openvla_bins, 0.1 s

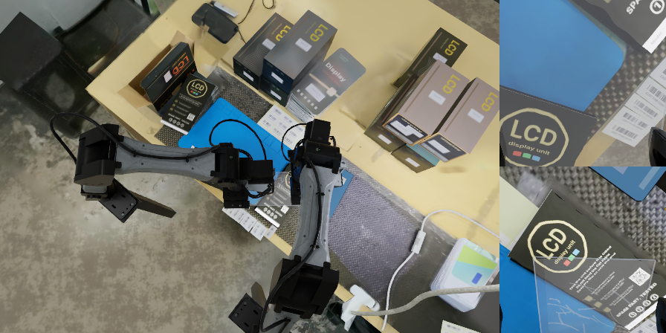R 135 40 834, -1 24 97, 4 97 -23, 98. L -28 60 868, 9 27 96, 0 96 -27, 90. Camera 924, 1 -24 -97

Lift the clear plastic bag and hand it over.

128 128 128 128 128 128 255 128 127 128 129 127 127 208
